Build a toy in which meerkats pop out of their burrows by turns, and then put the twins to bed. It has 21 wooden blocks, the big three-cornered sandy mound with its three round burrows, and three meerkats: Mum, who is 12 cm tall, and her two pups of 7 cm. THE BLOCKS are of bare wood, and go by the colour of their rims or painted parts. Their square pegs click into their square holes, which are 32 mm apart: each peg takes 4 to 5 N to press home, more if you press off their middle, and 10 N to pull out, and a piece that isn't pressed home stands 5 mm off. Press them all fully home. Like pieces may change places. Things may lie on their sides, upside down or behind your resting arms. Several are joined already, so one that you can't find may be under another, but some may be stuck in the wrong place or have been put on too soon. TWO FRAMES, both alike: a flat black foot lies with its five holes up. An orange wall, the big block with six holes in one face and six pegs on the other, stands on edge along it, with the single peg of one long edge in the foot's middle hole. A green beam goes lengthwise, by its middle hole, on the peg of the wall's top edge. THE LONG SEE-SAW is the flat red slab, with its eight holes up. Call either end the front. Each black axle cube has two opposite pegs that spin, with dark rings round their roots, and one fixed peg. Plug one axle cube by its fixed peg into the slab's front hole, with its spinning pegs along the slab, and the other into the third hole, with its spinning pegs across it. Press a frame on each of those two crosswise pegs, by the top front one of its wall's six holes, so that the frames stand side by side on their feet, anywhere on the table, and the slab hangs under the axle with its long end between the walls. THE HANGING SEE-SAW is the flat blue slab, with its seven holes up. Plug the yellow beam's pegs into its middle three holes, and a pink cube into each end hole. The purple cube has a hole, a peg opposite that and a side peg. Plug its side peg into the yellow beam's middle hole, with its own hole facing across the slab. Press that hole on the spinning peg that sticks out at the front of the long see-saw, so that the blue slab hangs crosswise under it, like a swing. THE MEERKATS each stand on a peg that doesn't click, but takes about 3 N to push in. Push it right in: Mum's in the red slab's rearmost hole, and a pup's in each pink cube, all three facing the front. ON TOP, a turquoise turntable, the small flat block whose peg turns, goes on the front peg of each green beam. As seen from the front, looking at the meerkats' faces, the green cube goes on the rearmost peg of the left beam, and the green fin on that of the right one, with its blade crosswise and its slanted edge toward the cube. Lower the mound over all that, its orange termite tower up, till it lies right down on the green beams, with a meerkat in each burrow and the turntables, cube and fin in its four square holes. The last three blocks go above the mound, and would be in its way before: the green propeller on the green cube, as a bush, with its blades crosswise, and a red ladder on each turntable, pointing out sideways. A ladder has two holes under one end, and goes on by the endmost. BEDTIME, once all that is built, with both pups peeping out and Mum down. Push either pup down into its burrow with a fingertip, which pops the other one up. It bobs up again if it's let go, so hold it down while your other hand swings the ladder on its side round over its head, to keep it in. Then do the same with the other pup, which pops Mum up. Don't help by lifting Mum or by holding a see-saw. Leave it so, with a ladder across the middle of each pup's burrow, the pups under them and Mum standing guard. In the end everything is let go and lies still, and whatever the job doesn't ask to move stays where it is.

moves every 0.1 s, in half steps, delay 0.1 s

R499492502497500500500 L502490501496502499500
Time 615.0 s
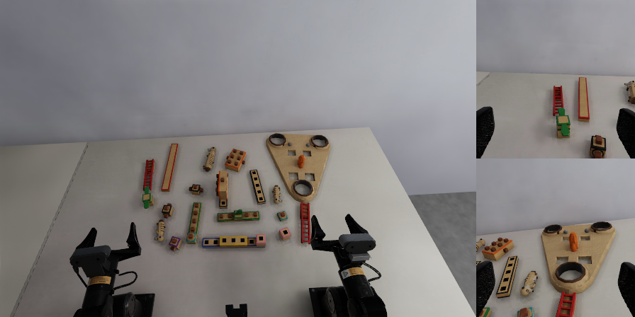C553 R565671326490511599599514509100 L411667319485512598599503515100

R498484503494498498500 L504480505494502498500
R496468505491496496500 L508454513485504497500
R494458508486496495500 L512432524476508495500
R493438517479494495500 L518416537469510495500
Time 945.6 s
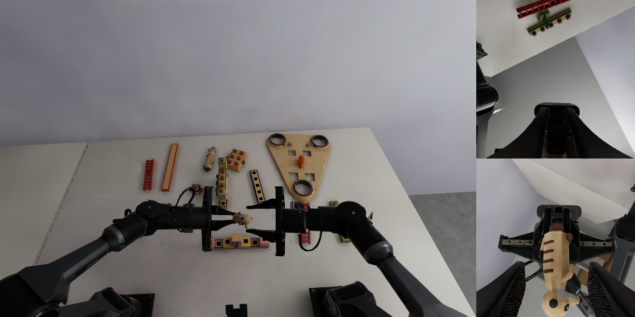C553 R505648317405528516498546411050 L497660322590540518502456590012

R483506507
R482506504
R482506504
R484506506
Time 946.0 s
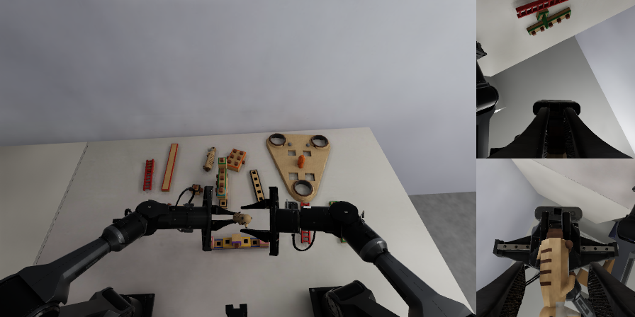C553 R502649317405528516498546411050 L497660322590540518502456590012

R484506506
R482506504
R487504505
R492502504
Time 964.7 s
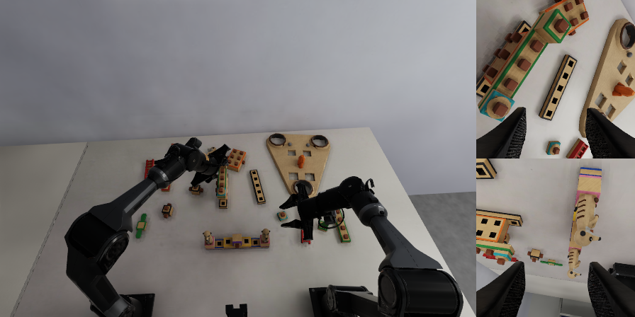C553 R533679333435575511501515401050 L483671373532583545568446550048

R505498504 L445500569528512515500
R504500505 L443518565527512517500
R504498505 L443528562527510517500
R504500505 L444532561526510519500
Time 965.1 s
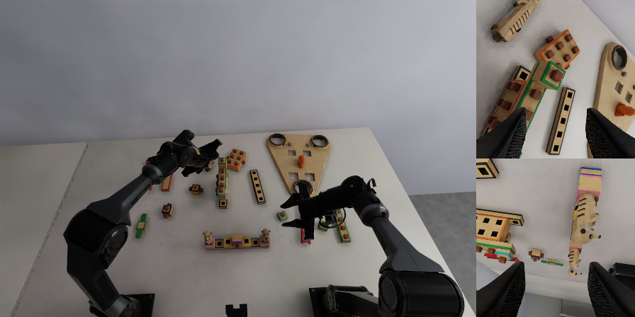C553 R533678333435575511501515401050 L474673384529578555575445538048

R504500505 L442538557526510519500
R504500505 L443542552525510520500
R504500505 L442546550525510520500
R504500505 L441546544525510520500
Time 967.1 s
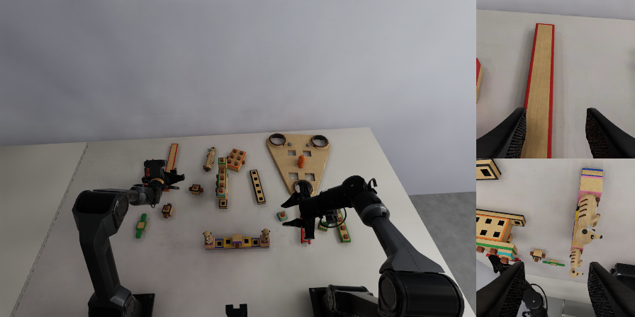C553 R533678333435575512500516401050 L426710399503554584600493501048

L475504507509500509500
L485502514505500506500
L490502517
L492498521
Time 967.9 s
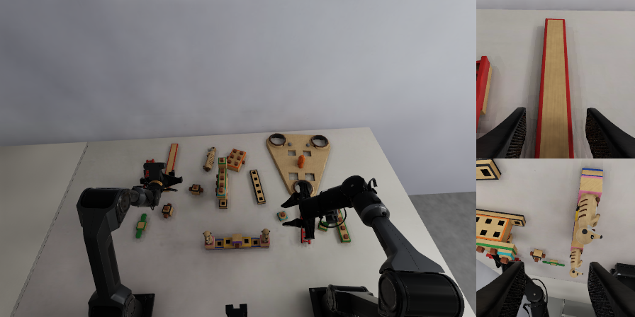C553 R533678333435575512500516401050 L422715400501553585600498500048

L493486513
L493486513
L495486511
L495486511
L495486511
L495486511
L495486511
L494488508
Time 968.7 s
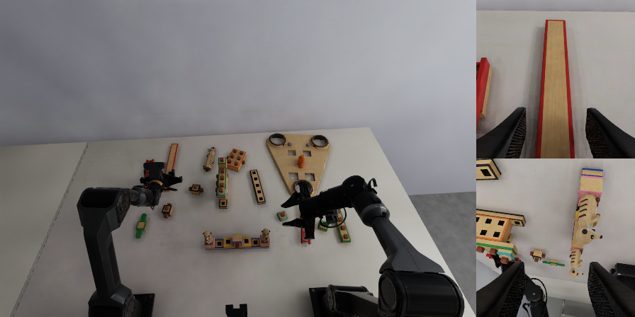C553 R533678333435575512500516401050 L422715401501552586600499500048

L496492505
L498494503
L499496502
L499496502
L499496502
hold
hold
L499496502
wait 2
L503498510
L506500519502500501500
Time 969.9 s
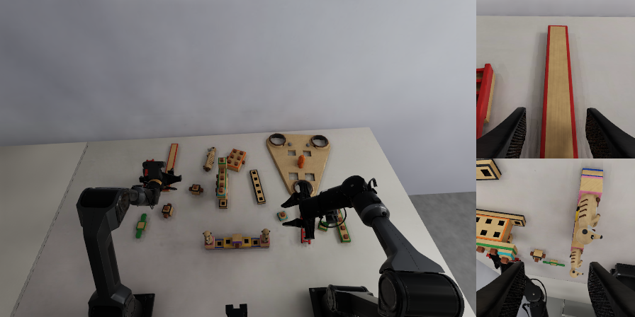C553 R533678333436575512500516401050 L421714402500550586600499500048

L506510529
L505522533
L504530532
L503530527496500499500
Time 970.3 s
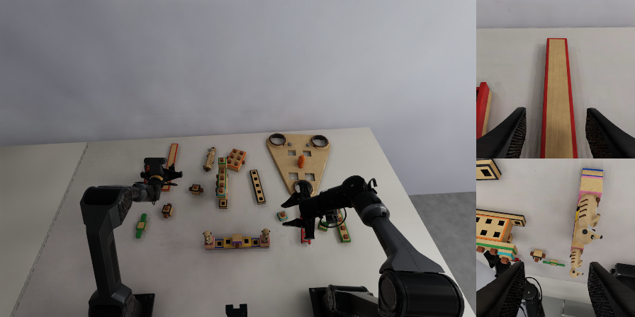C553 R533678333436575512500516401050 L421714408500548588600500500048

L502528521
L502524511
L503520510
L504520508
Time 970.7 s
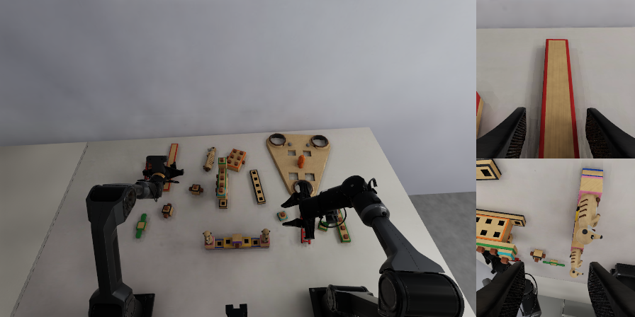C553 R533678333436575512500516401050 L421716412500548588600500500048

L503520510
L503518507
L504518505
L503518507
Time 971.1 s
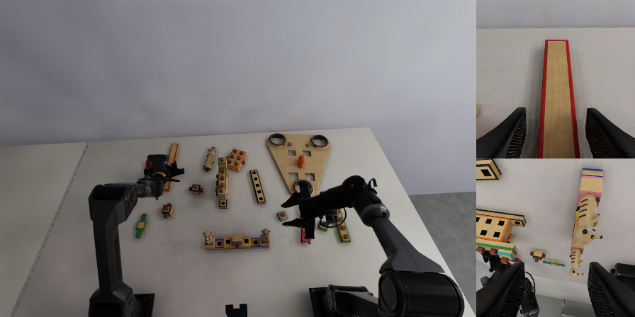C553 R533678333436575512500516401050 L421717414500548588600500500048

L502516504
L501516498
L504514495
L504512495
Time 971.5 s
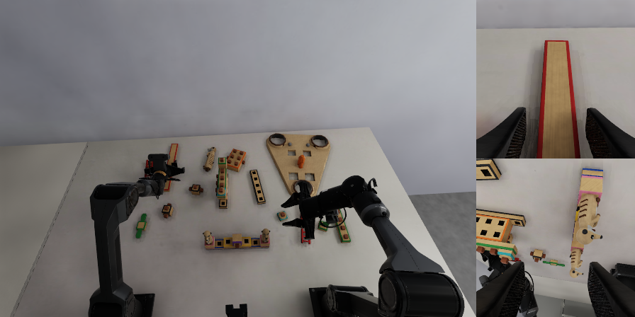C553 R533678333436575512500516401050 L421718415500548588600500499048

L504512495
L502512494
L502512494
L504512495
L504512495
L502512494
L502512494
L504512495
L504512495
L503518492
L504522491
L504522491
L503518492
L503512492
L502510494
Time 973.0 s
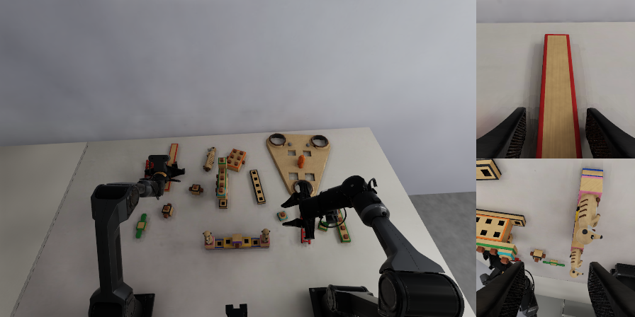C553 R533678333436576512500516401050 L421720415500549587600500499048

L502510494
L502510494
L502510494
L503510492
L502510494
L504508495
L504506495
L504506495
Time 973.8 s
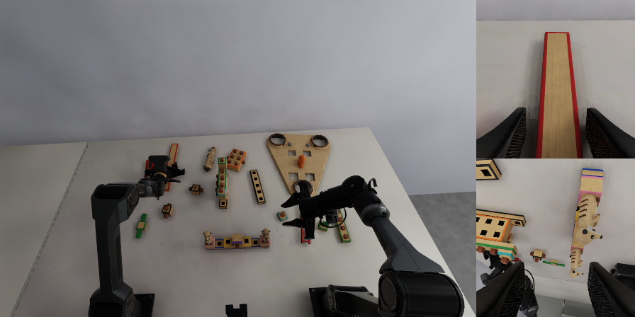C553 R533678333436576512500516401050 L421720415500549587600500499048

L504506495
L504506495
L502506497
L502506497
L502504497
L502504497
L502504497
L502504497
L502504497
L502504497
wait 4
L500500500500500500460
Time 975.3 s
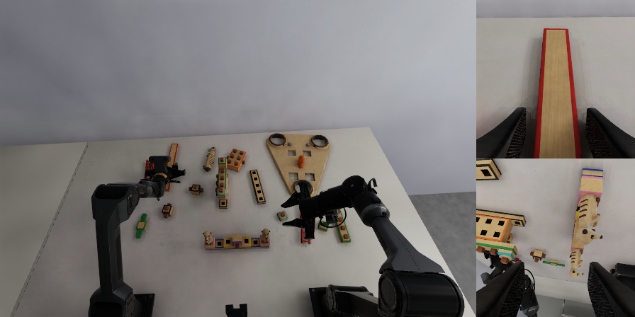C553 R533678333436576512500516401050 L421721414500550587600500499048

L500500500500500500460
L500500500500500500468
L500500500500500500471
L500500500500500500471
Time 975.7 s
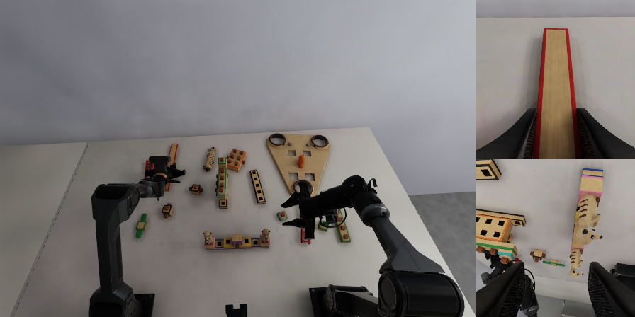C553 R533678333436576512500516401050 L421721414500550587600500499031

L500500500500500500471
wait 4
R491482496508502506500 L500492500
R481464489515504511500 L500484500
R470444481522504518500 L500472500
R463432473526504521500 L500460500
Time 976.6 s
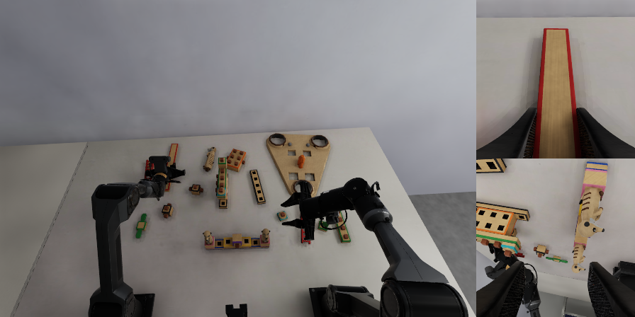C553 R532674332434573517498521402050 L421721414500550587600500499031

R468444477522504518500 L500458500
R467444471520502520500 L500450503
R464438464522502524500 L500446503
R469444468519502521500 L500452503
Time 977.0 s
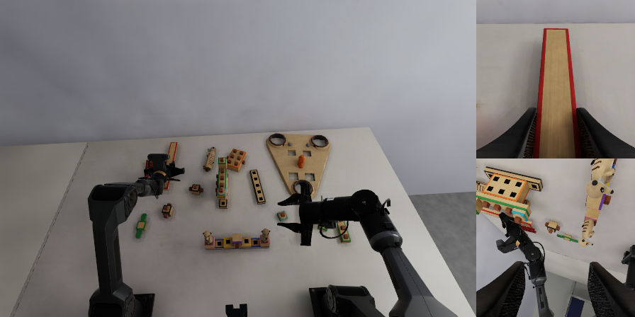C553 R528664328428563528493534406051 L421717414500550586600500500031

R468442462521500522500 L508454503500498493490
R469438458524500525500 L518454503498494486490
R472448463521500522500 L518460503498494486490
R473444456522498524500 L530444502498492476490
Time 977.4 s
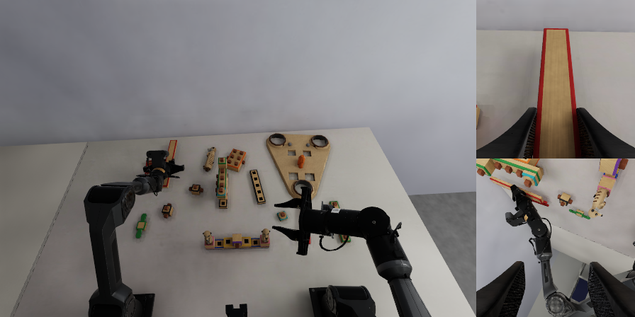C553 R524655321421550537488545412051 L423713413501552585600497501031

R473438449526498526500 L542430503496488468490
R476442448524498525500 L554416500495486459490
R479450453520496524500 L561408497494486457490
R487470473511498515500 L543430499495490469490
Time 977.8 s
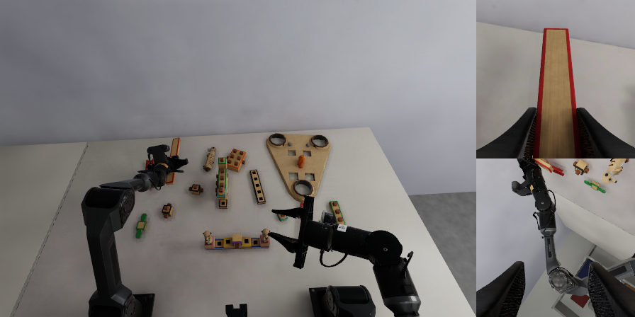C553 R520645313416534542482556419051 L430706412504556583598480509031

R491486486506498509500 L543434494495492469490
R495494494 L550430489492492467490
R497496498 L541438490494492471490
R497496498 L548430488495494472490
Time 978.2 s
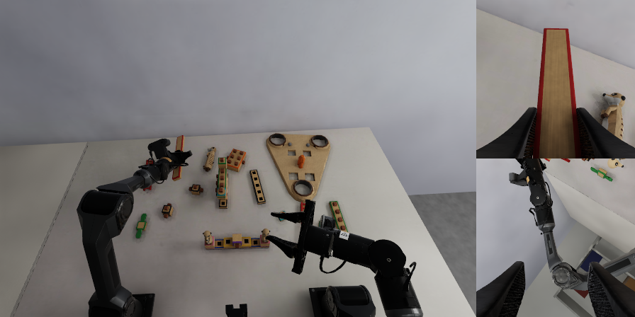C553 R519643310414529543480558421051 L436699411508559580592465516031

R497498498 L552426483493494468490
R497498498 L545434485494494471490
L548428481492494470490
R497496500 L553426474491496469490
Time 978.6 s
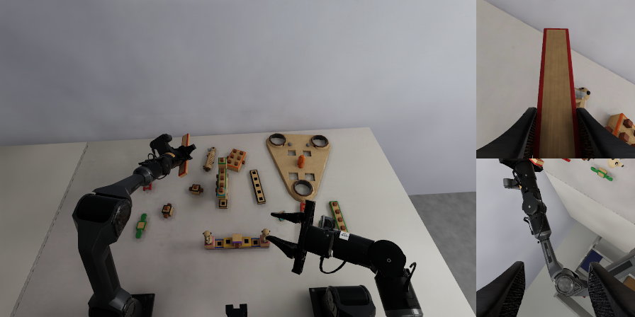C553 R519643310414529543480558421051 L445691407515562577585452522031

R497496500 L549432476492496470490
R498496499 L553428471492498470490
R498496499 L555426468491496469490
R497498498 L552428469491498471490
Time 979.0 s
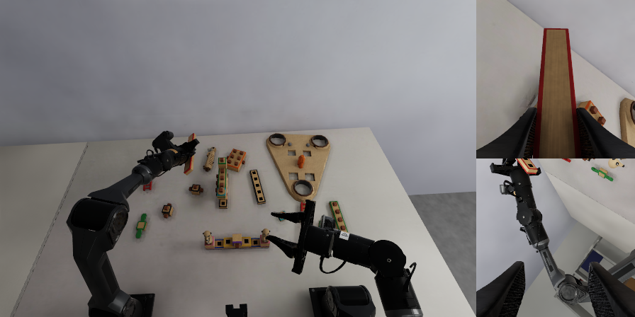C553 R519643310415528544479558421051 L453684403523564573575441528031

R495498496 L553426464491498471490
R495498496 L555424458488500472490
R495498496 L553426457488500472490
R495498496 L553424454488500472490
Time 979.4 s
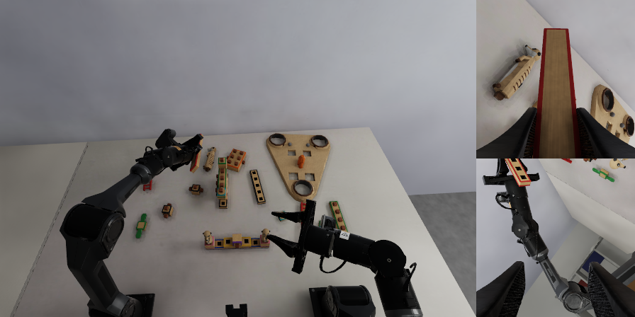C553 R519643310415528544479558422051 L461676397531565569565432535031

R495498496 L553424450488502472490
R495498496 L553426447487502471490
R495498496 L552424444485504472490
R495498496 L550424440485504472490
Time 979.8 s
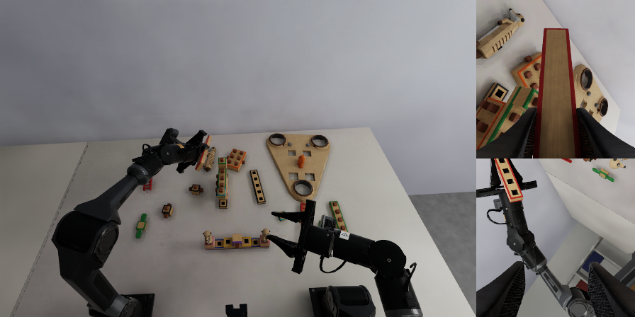C553 R519643310415528544479558422051 L469668390539566564555427541031

R497498498 L549424439484504474490
R497498498 L547424435486504475490
R497498498 L546426432485506477490
R497498498 L545426431485506477490
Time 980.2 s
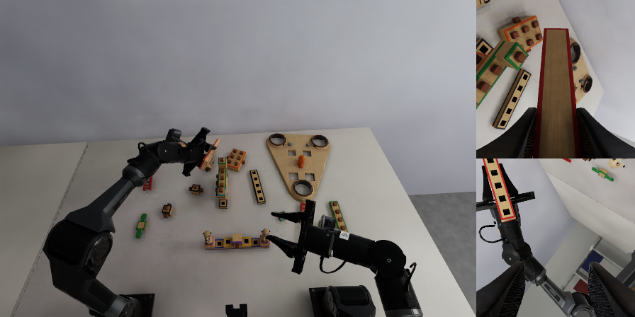C553 R519643310415528544479558421051 L476660381549566557545425548031

R497498498 L541428429485508477490
R495498496 L538428426484508478490
R495498496 L538428424484508478490
R497498498 L534430421482510480490
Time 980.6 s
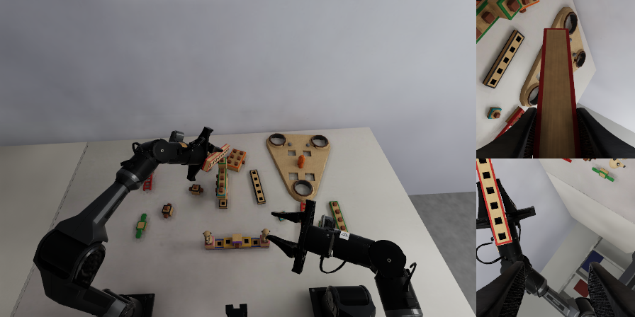C553 R519643310415528544479558422051 L484650369559565548537425556031

R497498498 L532434417484512481490
R497498498 L531436416484512481490
R497498498 L531444412482514480490
R497498498 L533452410481516482490
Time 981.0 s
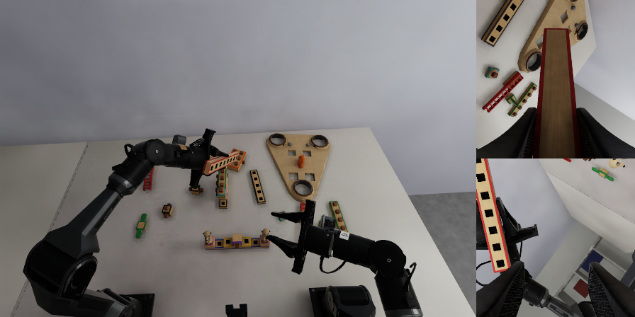C553 R519643310415528544479558422051 L490642358567563538532428562031

R497498498 L532460407481518482490
R495498496 L532476405480520480490
R495498496 L533486403480520480490
R497498498 L530492411481520482490
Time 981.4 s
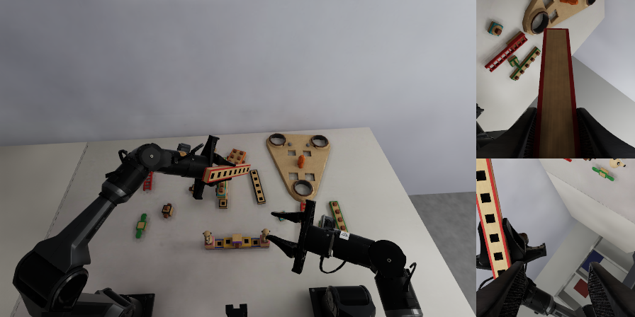C553 R519643310415528544479558422051 L494638346575560528530431566031

L529500412482520480490
L527510411482520477490
L526512420486518478490
L521510429488514476490
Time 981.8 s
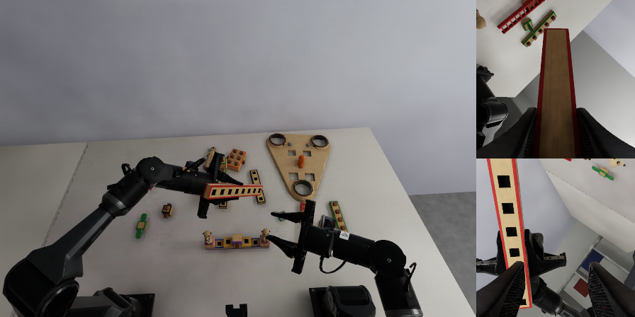C553 R519643310414528543479558422051 L500641331584553511529438573031

L515506442489508477490
L511502451492506480490
L510498458493506483490
L506494467498504486490
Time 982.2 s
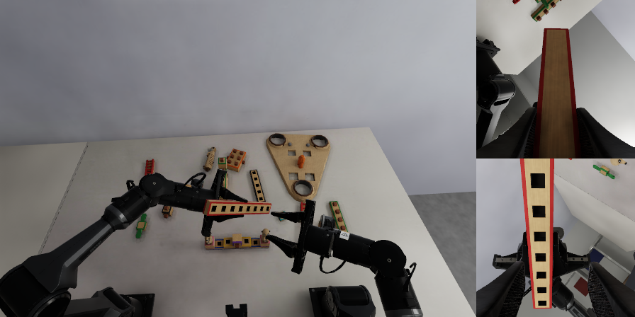C553 R519642310414527543479559422051 L503646322589545503526442577031

L504494474497504488490
L502494477498502489490
L502494477498502489490
L502492477500502490490
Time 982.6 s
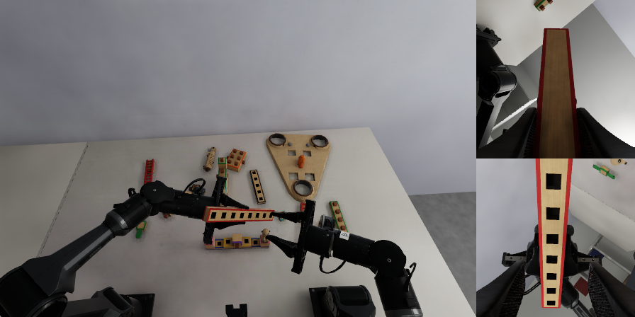C553 R519642310414527543479559422051 L503647318591541501524444579031

L501492478500502490490
L501492478499502492490
L501490481499502492490
L501486486500502493490
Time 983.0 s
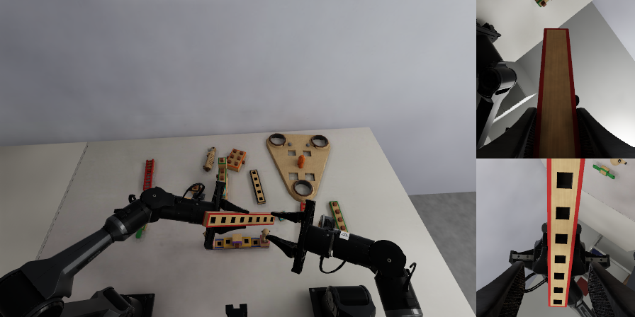C553 R519642310414527543479559422051 L504649316592538502521445581031

L500484490502504494490
L500484490504504495490
L499484492504504495490
L499484492504504495490
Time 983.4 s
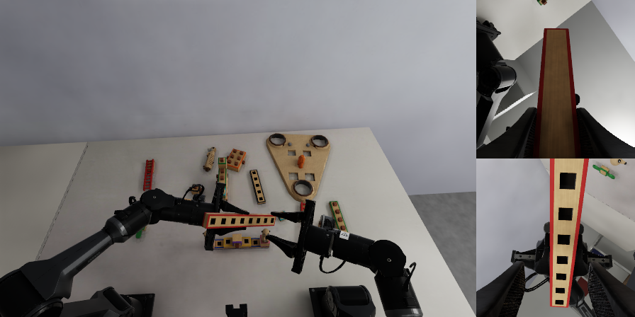C553 R519642310414527543479558422051 L504649316593537502520445581031

L499484492504504495490
L500484490
L500484490
L499484492
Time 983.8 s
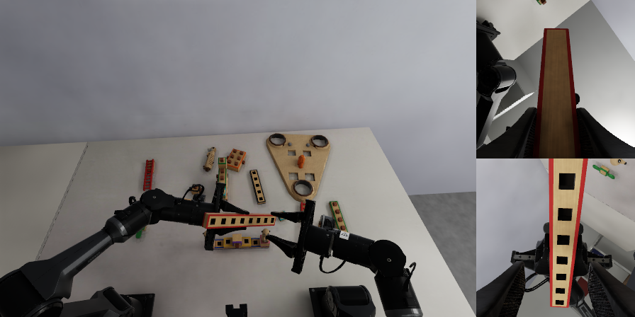C553 R519642310414527543479558422051 L504649316593537502520445581031

L499484492
L499484492
L500484490
L500484490
L499486492
L499488492
L499488492
L500488490
L500488490
L500488490
L499488492
L499488492
L500490493
L500492493
